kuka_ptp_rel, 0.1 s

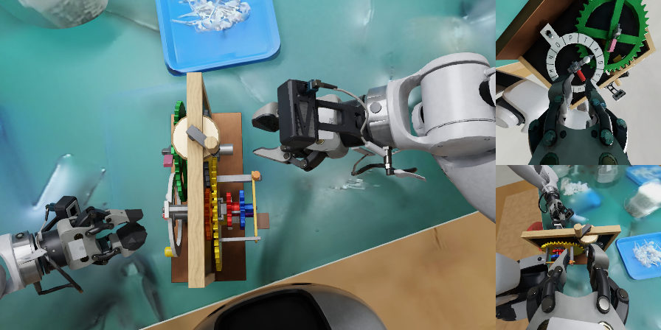R joints -72 -55 74 -115 -27 -40 59, 376 -56 293, 22 87 -44, 96 -27 -6, 33. L joints 42 -33 -7 -78 -80 9 -57, 335 154 150, 4 -95 -30, 77 -16 61, 19. Camera 233 5 946, 17 -5 -98, -30 -96 0

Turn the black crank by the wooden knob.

R: PTP_REL {A1 0.72, A2 0.43, A3 -1.04, A4 -0.16, A5 -0.49, A6 0.75, A7 -1.09}
R: GRIP(34.4)
L: GRIP(18.8)
